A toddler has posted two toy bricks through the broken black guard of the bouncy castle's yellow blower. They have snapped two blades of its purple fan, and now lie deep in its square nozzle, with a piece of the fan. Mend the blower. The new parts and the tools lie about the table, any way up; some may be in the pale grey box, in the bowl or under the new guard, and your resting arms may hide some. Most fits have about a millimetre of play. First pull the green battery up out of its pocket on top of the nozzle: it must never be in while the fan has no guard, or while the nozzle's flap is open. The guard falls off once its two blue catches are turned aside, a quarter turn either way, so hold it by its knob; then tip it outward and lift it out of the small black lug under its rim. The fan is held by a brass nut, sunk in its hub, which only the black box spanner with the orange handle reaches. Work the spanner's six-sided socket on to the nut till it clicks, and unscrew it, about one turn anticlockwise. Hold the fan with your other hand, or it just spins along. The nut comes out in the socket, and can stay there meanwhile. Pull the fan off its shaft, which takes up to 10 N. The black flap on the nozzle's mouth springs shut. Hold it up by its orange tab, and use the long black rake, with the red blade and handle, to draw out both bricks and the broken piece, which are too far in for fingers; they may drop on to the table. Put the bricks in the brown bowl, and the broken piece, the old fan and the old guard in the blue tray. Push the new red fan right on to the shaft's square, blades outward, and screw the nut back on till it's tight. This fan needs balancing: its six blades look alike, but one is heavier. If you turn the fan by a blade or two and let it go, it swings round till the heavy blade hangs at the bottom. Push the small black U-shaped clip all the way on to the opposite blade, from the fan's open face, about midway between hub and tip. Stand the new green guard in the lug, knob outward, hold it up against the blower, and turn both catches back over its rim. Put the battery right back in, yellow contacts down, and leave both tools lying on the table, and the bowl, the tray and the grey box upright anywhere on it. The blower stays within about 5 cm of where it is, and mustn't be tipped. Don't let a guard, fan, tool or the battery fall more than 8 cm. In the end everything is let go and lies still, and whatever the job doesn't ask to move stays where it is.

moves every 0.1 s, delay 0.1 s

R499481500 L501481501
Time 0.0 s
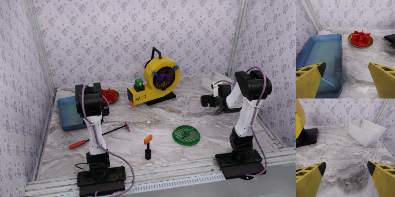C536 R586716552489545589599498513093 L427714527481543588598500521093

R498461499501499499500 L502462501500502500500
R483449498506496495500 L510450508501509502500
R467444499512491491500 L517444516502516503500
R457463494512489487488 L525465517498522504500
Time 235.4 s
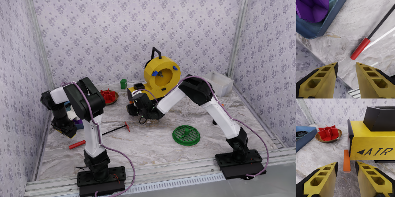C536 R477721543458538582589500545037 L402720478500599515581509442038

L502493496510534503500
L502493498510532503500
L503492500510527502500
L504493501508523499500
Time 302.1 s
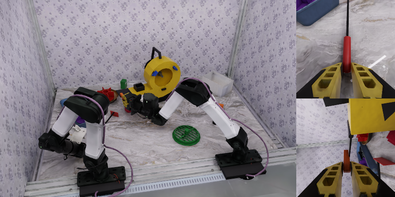C536 R464703537426496567490599495013 L423733469526576560593498463018

L500500500500500500483
L500500499500500499483
L500486499
L500472500
L497458507499503500490
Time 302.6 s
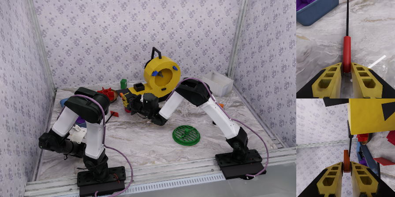C536 R464703537426496567490599495013 L423731469526576559593497463018

L492450514499506501490
L490458523496510500490
L490468528494511498490
L490477529492512498490
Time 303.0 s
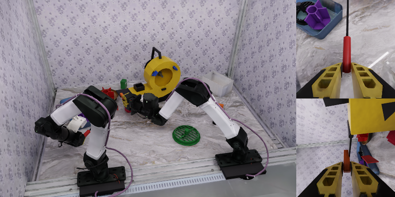C536 R464703537426496567490599495013 L418717476527578556588504452018

L486481530492511499490
L484481530492511500490
L483481530492511501490
L482481530492512501490
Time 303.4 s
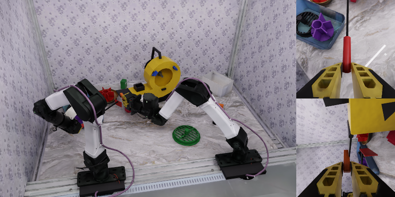C536 R464703537426496567490599495013 L413712488532582547580503440018

L484482529492513501490
L485484526492513501490
L492489516494511501490
L497492512494510500490
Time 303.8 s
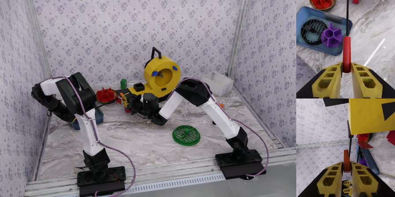C536 R464703537426496567490599495013 L407707498534586539574502432018

L501493511494509499490
L500493514496509499490
L500494513497508499490
L500496508497507499490
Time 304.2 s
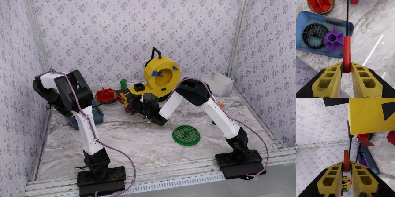C536 R464703537426496567490599495013 L406704503535588533568500427018

L501497507497506499490
L503498506498505499490
L504499506498505499490
L504499507499505499490
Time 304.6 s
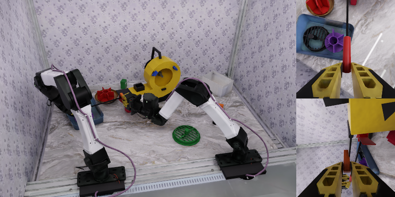C536 R464703537426496567490599495013 L407703505536588530565500424018

L503499508499504498490
L502499506499504498490
L501500504499503498490
L500500502
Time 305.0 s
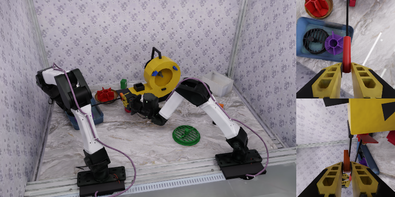C536 R464703537426496567490599495013 L408703507537588529563499423018

hold
hold
hold
hold
hold
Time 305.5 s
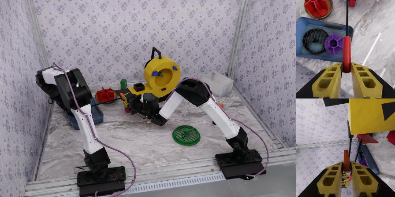C536 R464703537426496567490599495013 L408703507537588529563499423018

hold
hold
hold
hold
